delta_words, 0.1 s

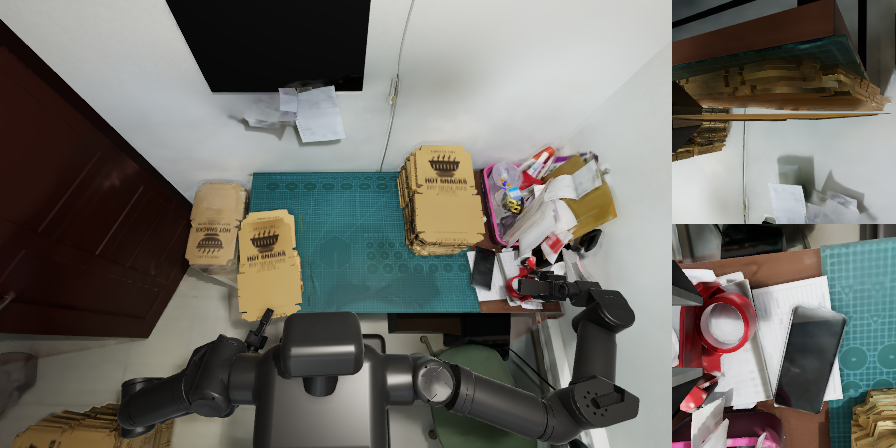R 654 1078 192, 1 96 27, 7 -27 96, 50. L -252 1194 108, 39 3 92, 0 -100 3, 2. Camera 1237, -1 93 36, 100 1 0

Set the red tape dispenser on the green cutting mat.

R right 5 tipnear 2 open 1 L right 0 tipaway 0 close 2
